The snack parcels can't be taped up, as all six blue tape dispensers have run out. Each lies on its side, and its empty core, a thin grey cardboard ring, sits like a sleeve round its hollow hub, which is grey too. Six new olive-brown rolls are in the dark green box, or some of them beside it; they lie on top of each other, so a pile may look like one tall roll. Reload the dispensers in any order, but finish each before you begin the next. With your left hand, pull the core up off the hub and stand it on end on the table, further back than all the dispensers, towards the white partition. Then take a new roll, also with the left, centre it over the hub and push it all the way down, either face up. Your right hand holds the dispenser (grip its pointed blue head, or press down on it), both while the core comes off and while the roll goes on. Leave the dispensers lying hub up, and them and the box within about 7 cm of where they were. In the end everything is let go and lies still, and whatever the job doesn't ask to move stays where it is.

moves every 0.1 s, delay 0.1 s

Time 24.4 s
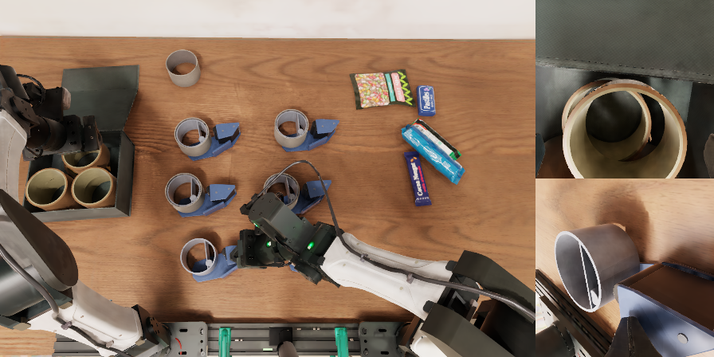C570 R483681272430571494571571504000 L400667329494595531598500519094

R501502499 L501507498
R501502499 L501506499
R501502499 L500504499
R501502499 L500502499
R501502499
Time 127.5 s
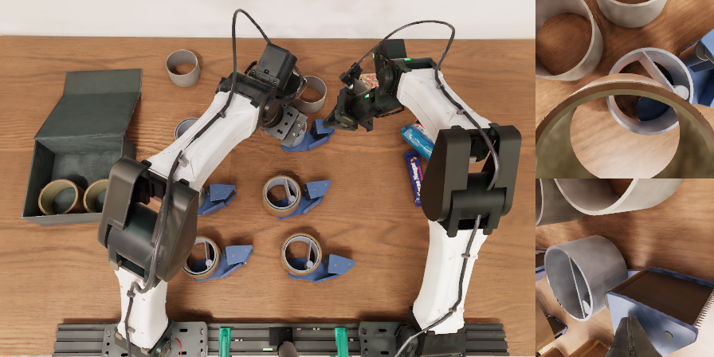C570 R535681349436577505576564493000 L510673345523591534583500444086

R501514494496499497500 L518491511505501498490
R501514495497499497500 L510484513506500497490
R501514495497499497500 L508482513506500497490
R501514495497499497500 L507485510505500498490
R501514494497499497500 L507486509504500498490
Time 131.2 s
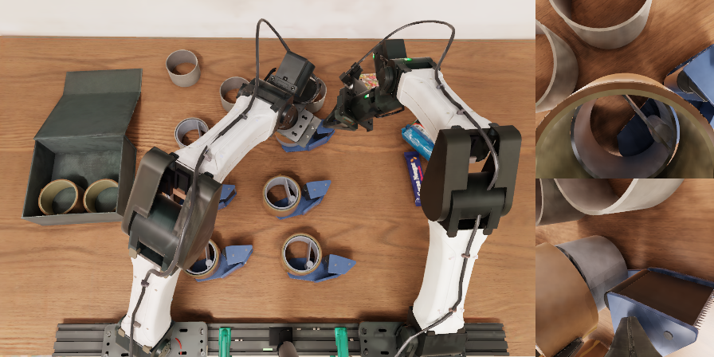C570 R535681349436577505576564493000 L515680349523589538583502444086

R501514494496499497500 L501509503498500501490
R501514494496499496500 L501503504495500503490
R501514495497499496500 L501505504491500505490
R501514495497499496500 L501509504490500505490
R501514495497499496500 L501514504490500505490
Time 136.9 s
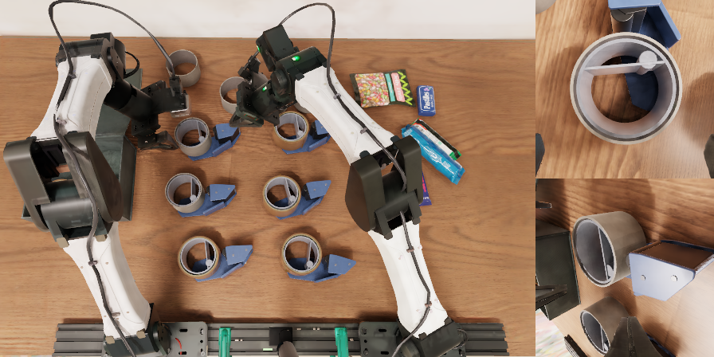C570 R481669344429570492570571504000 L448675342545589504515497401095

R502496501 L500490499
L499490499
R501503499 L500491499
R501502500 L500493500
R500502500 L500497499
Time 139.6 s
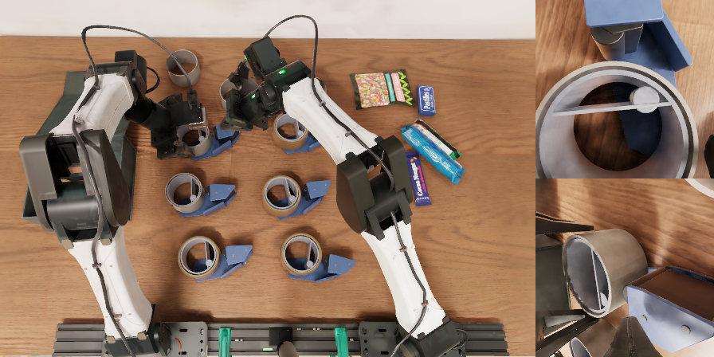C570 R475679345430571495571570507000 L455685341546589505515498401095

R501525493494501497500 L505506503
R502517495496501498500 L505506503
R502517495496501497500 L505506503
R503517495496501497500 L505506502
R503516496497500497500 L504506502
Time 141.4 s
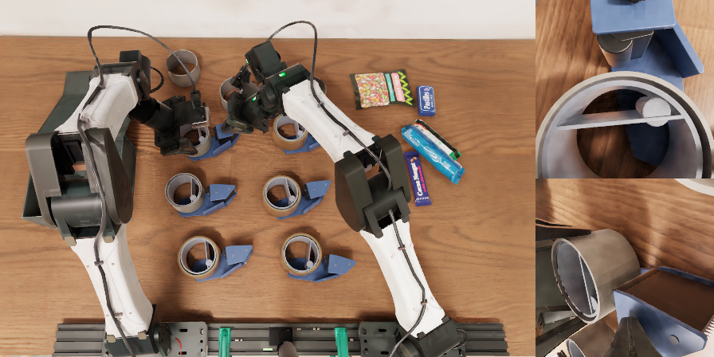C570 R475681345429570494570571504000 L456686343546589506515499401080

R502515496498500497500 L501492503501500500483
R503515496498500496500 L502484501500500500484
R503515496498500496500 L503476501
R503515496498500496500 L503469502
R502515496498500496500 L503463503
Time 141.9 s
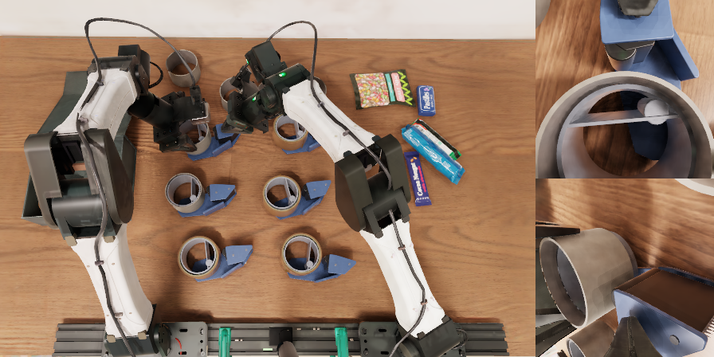C570 R475681345429570494570572504000 L457682343545589505515497401080

R502515496498500496500 L503463504501499499490
R502514497498500497500 L503465504500499499490
R502514497498500497500 L503470510
R502514497498500497500 L503478515
R502514497498500497500 L501490515501492500490
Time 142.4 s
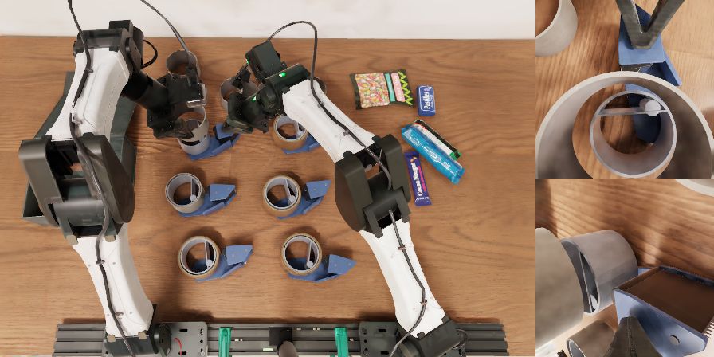C570 R475681345429570494570572504000 L457669347545589506516498401080

R502514497498500497500 L499497514500485501490
R502514497498500497500 L498497515499472500490
R502514497498500497500 L497498513497462500490
R502514497498500497500 L496494514495452499490
R502514497498500497500 L496485518496447499490
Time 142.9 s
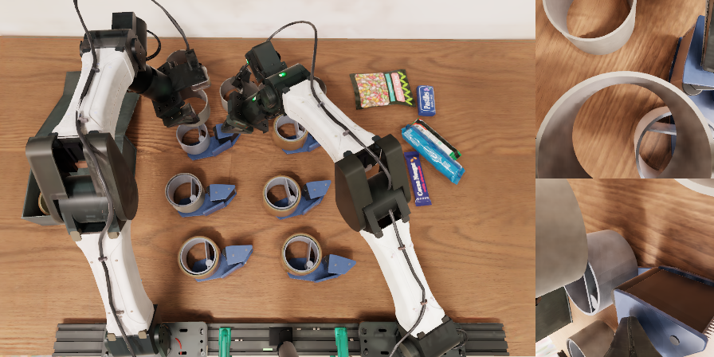C570 R475681345429570494570572504000 L457673357540589522546501411080

R502514497498500497500 L495483516497447499490
R502514497498500497500 L494487510496450499490
R502514497498500497500 L494493510496461499490
R502514497498500497500 L494495515498472499490
R502514497498500497500 L494508515499483500490
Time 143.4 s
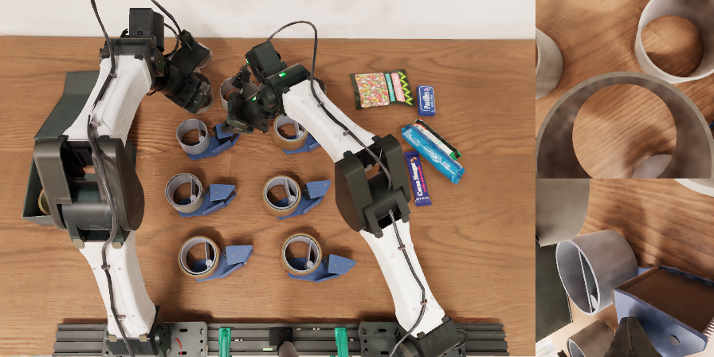C570 R475681345429570494570572504000 L459672365526589537584498446080

R502514497498500497500 L494522516499490501490
R502514497498500497500 L495532511497494502490
R502514497498500497500 L496532509498497502490
R502514497498500497500 L496524510501498503490
R502514497498500497500 L496519510502498502490
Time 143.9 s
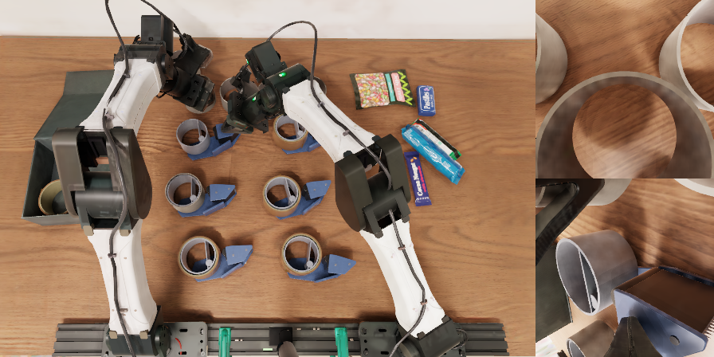C570 R475681345429570494570572504000 L458682371524589539588497452080

R502514497498500497500 L495518506
R502514497498500497500 L496519501498498502490
R502514497498500497500 L496513499498499502490
R502514497498500497500 L496506499
R502514497498500497500 L496501500
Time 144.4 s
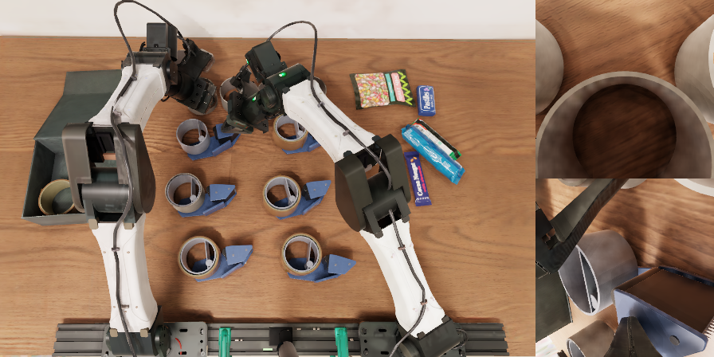C570 R475681345429570494570572504000 L458687372524589538588497452080

R502514497498500497500 L496501501
R502514497498500497500 L496501500
R502514497498500497500 L495501500
R502514497498500497500 L496500500
R502514497498500497500 L496501500
R502514497498500497500 L497501500
R502514497498500497500 L498500500
R502514497498500497500 L498500500
R502514497498500497500 L498500500
R502514497498500497500 L498500500
R502514497498500497500 L498500500
R502514497498500497500
R502514497498500497500
R502514497498500497500
R502514497498500497500
R502514497498500497500 L499499500500499501514
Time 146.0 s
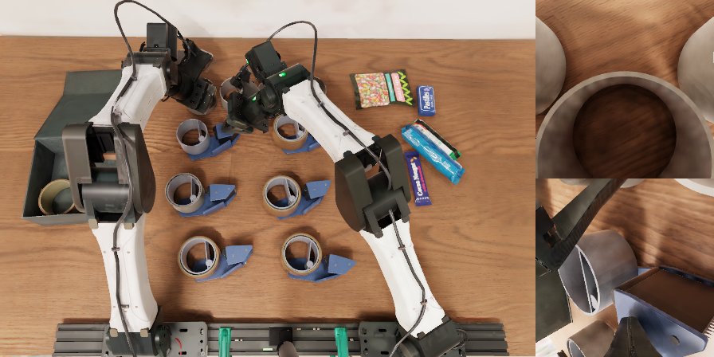C570 R475681345429570494570572504000 L458687373522589539588498453081

R502514497498500497500 L499498499500499501510
R502514497498500497500 L500493499500500500507
R502514497498500497500 L503488498
R502514497498500497500 L504479498
R502514497498500497500 L504470501
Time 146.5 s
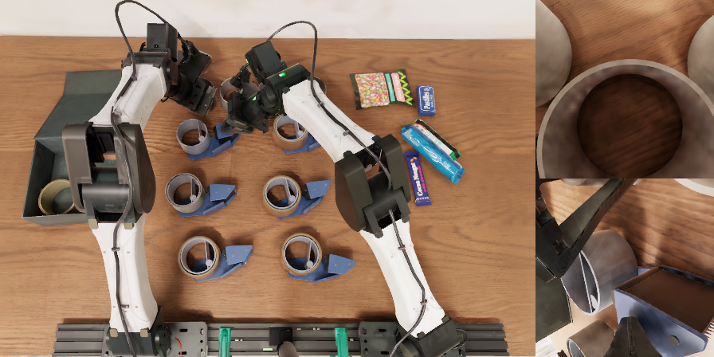C570 R475681345429570494570572504000 L456688371519591536589499454090

R502514497498500497500 L504465504501501498500
R502514497498500497500 L504462506501501498500
R502514497498500497500 L498447505505502496500
R502514497498500497500 L492441500507503495500
R502514497498500497500 L483454487505498496495
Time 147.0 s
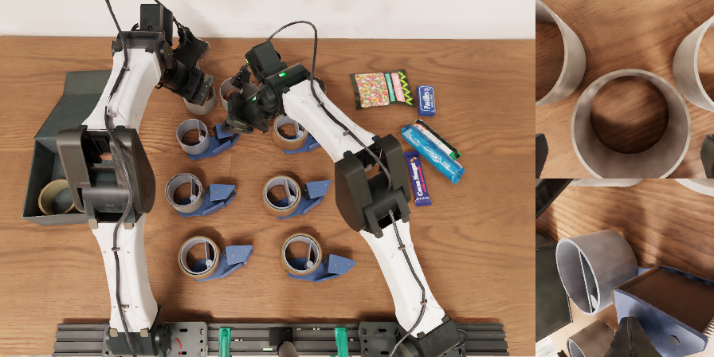C570 R475681345429570494570572504000 L456678371519592533589499453090

R502514497498500497500 L473458482505491497495
R502514497498500497500 L469464471504481497484
R502514497498500497500 L468474465501472497486
R502514497498500497500 L461483450499466497480
R502514497498500497500 L451486440498464497486
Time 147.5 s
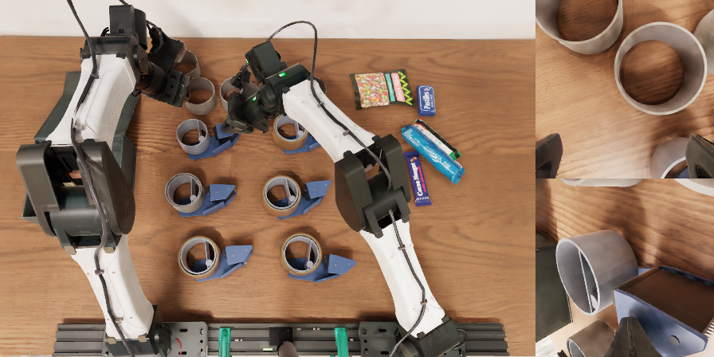C570 R475681345429570494570572504000 L444670360511592539597500474066

R502514497498500497500 L444486433498462497480
R502514497499500497500 L442486433499462498486
R502514497498500497500 L445488432499462498480
R503514496498500496500 L447491430498463498486
R502514497498500496500 L447493431498463498480
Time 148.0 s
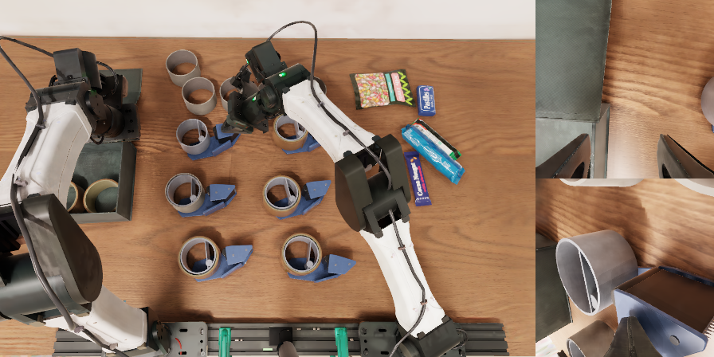C570 R475681345429570494570572504000 L421667332492594533598500522033

R502514497498500497500 L448494430498463498486
R502514497499500497500 L456496437499463497482
R502514497499500497500 L464497445499464497488
R503515496498500496500 L474499459500471497487
R503515496498500496500 L479501467501478497493
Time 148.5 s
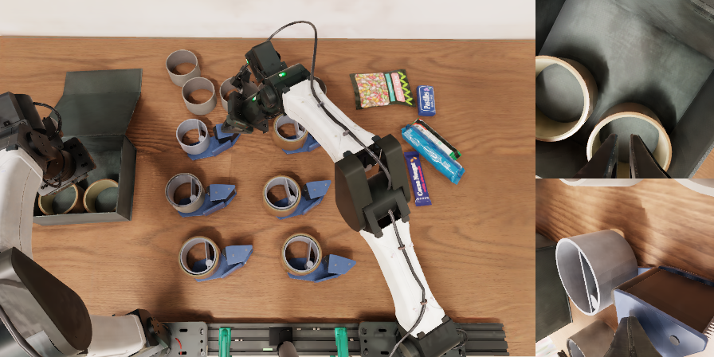C570 R475681345429570494570572504000 L401666310479595523578502563000

R502514496498500496500 L479511474501487498500
R502514497499500497500 L476520477500493500500
R502514497499500497500 L482519488501497501500
R502514496498500496500 L491518497
R503514496498500496500 L497519502500501499500
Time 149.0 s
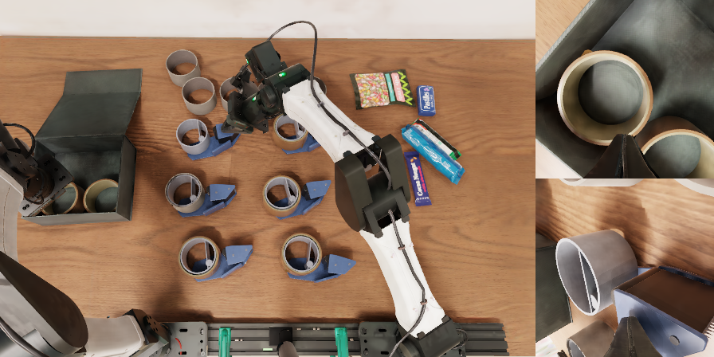C570 R475681345429570494570572504000 L391670305474594522569502572000

R502514497499500497500 L498519502
R502514497499500497500 L501514498
R502514496498500496500 L504511494499501497500
R503515496498500496500 L504508494
R502514497499500497500 L504508494
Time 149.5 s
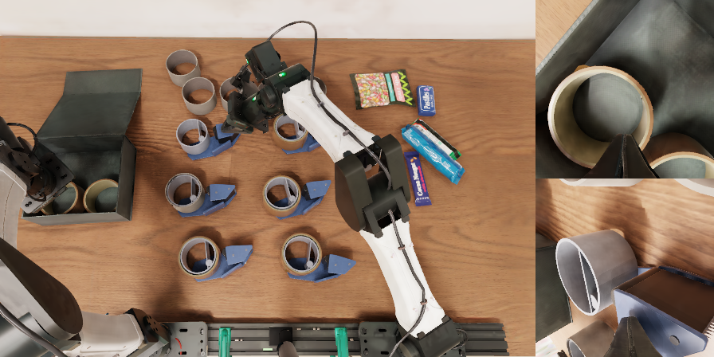C570 R475681345429570494570572504000 L390673307474594523569502572000

R502514497499500497500 L504507494
R503514496498500496500 L504507494
R503514496498500496500 L504505496
R502514497499500497500 L503502499
R502514497499500497500 L502500500
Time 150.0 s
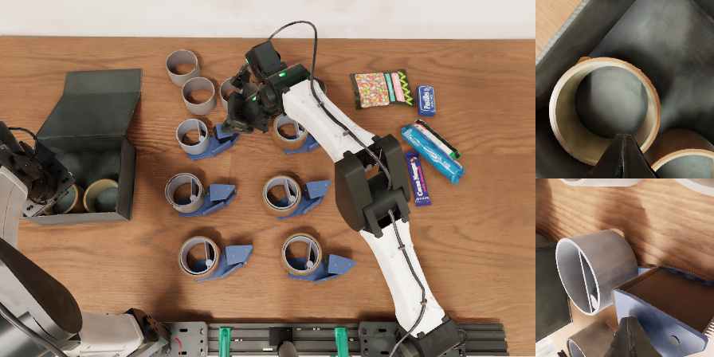C570 R475681345429570494570572504000 L390675305475594521569502572000

R503514496498500496500 L502500501
R503515496498500496500
R502514497499500497500
R502514497499500497500
R503514496498500496500
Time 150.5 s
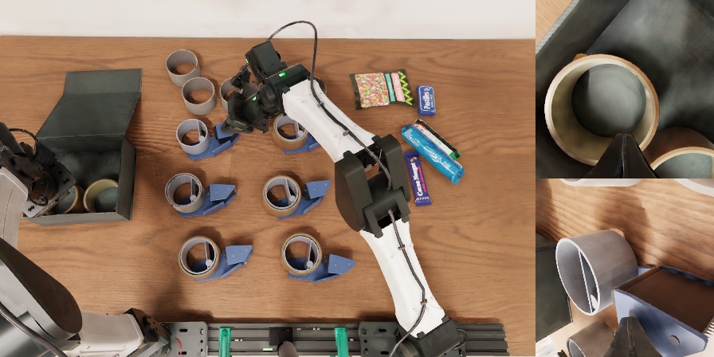C570 R475681345429570494570572504000 L391675305476595522570501572000

R503514496498500496500
R502514497499500497500
R502514497498500497500
R503514496498500496500
R502514497498500497500 L498516497499500500500
R502514497499500497500 L497534494498501499500
R502514497499500497500 L497542493496501498500
R503514496498500496500 L498544494494500497500
R503514496498500496500 L498525509497499499500
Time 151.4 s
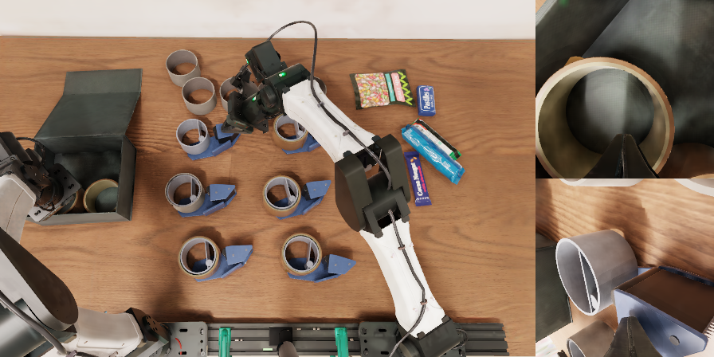C570 R475681345429570494570572504000 L389686305476595522570501572000

R502514497499500497500 L498509522499497502500
R502514497499500497500 L502502529499497502500
R502514496498500496500 L507500535499498502500
R503515496498500496500 L510500535499498501500
R502514497499500497500 L509500534499497502500
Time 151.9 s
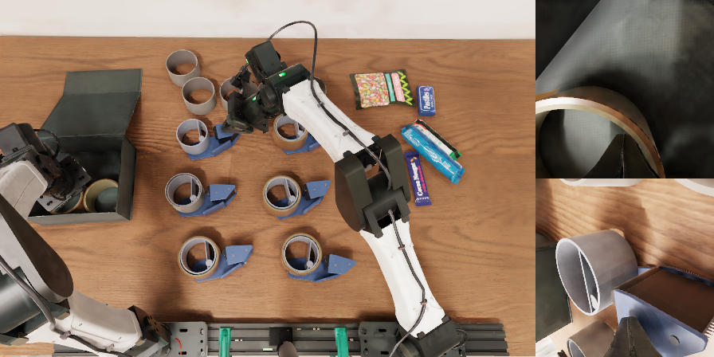C570 R475681345429570494570572504000 L391688313476595521570502571000

R502514497499500497500 L509500534499497502500
R503514496498500496500 L510501531
R503515496498500496500 L504490518500499500518
R502514497499500497500 L496477507502500500518
R502514497498500497500 L492471501503500501536
